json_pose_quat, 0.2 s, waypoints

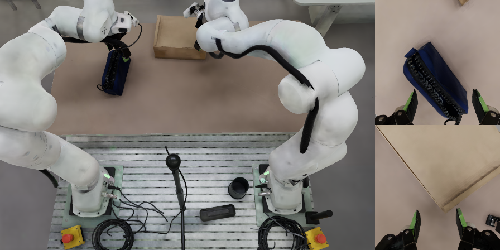R 536 -79 131, 19 21 -96, 78 -63 1, 63. L 476 278 142, 0 0 -100, -65 -76 0, 88. Camera -289 -28 1174, 39 1 -92, -1 -100 -2
{"right": {"position": [0.536, -0.079, 0.131], "rotation": [0.055, -0.894, -0.426, -0.131], "gripper": 0.063}, "left": {"position": [0.476, 0.278, 0.142], "rotation": [0.002, 0.938, -0.347, -0.001], "gripper": 0.088}}

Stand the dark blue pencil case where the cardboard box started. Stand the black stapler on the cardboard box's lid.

{"right": {"position": [0.585, -0.170, 0.131], "rotation": [0.085, -0.758, -0.639, -0.096]}, "left": {"position": [0.466, 0.308, 0.132], "rotation": [0.003, 0.985, -0.172, -0.001], "gripper": 0.087}}
